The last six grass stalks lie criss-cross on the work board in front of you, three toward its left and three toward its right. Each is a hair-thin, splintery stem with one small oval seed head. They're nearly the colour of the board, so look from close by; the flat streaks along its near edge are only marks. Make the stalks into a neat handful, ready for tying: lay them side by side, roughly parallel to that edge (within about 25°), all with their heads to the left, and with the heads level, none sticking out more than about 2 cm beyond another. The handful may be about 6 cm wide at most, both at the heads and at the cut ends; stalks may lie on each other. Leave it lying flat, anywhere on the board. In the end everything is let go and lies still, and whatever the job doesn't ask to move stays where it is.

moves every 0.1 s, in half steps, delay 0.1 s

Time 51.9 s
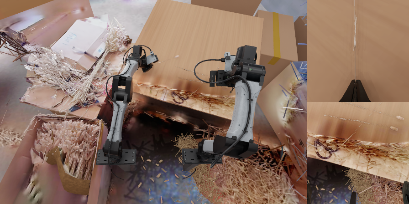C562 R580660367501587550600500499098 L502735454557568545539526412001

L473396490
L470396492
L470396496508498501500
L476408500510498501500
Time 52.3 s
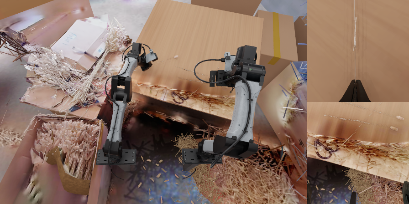C562 R580660367501587550600500499098 L500729452556571542539522411001

L484422503510498501500
L490434503510498499500
L492438503508498499500
L492438505510498499500
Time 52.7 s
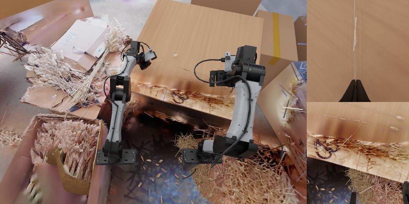C562 R580660367501587550600500499098 L499727452556571543539523411001

L490438505510498499500
L492438505510500499500
L492438505510500499500
L492438505510498499500
L491436507510498499500
L491436507510498499500
L491436507510498499500
L491436507512500499500
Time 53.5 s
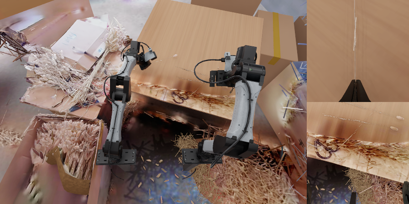C562 R580660367501587550600500499098 L499727451555572542539522411001

L491436507512500499500
L491440507512498499500
L491446507510498499500
L491454507508498499500
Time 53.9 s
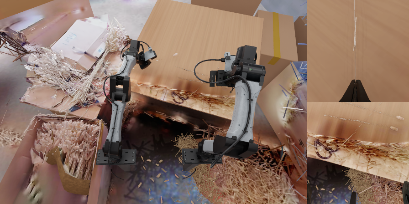C562 R580660367501587550600500499098 L499724452556571543539524411001

L492462505508498501500
L492464505506500500500
L492464505506500500500
L492464505506498498500
L492472505
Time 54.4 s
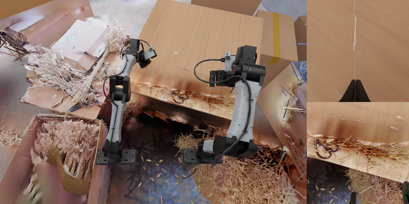C562 R580660367501587550600500499098 L499722452556570544539525411001

L492478501
L492478503
L492478501
L492478495502490498500
L493480489502480498500
L495474480500460496500
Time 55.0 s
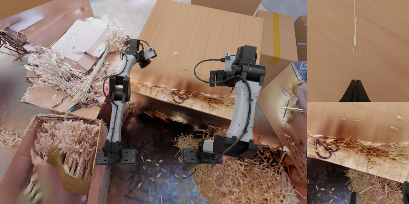C562 R580660367501587550600500499098 L498725450554572543541522412001

L499458480504444494500
L508444478509428491500
L517440479511416489500
L514444477511406487500
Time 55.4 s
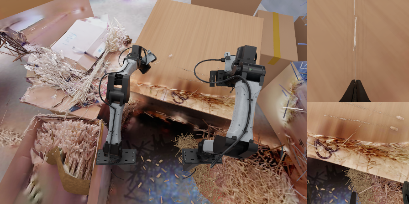C562 R580660367501587550600500499098 L498726441540576552565517426001

L504452478509400485500
L494458474509394483500
L486462469509392483500
L483464463509390483500
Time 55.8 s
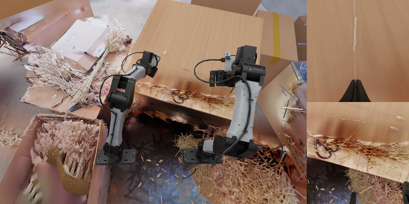C562 R580660367501587550600500499098 L501724435516576563591514460001

L481466457511390483500
L478470448511390483500
L472476440509390485500
L472476438511390485500
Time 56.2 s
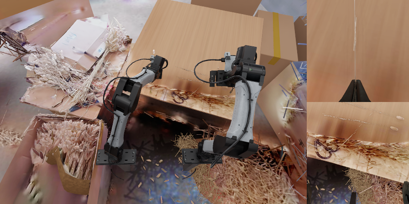C562 R580660367501587550600500499098 L502723427489575565599509507001

L474472440515390487500
L473488434513390491500
L467514424506392494500
L462534411502392500500
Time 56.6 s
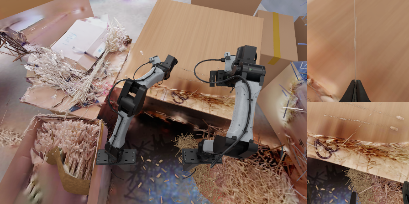C562 R580660367501587550600500499098 L504715421467573560585494553001

L459536405502392504500
L460546411501408508500
L458560415501424512500
L455564429497448516500
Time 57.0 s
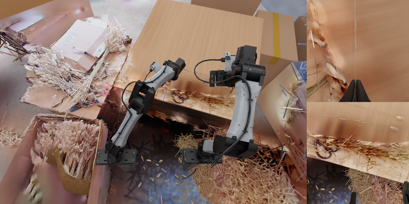C562 R580660367501587550600500499098 L504721412449575542553488584001

L461560451499468518500
L472546470499482516500
L476540476499492516500
L481536481497496516500
